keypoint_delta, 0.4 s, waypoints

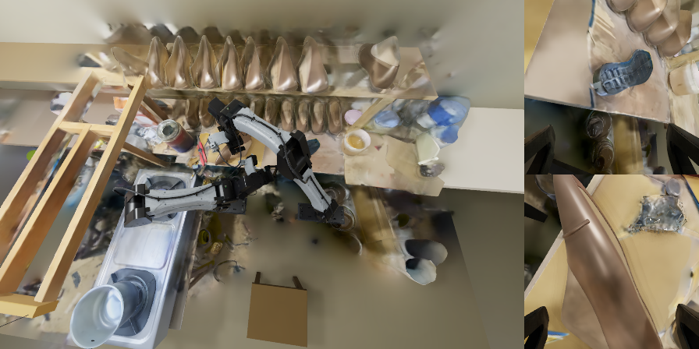R -175 617 355, -30 95 4, -47 -19 86, 97. L 3 627 224, 57 52 64, 68 -74 -1, 87. Camera 718, -4 95 31, 100 4 0

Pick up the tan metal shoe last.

R496505500504500492493500497 L500500500503496500497503500
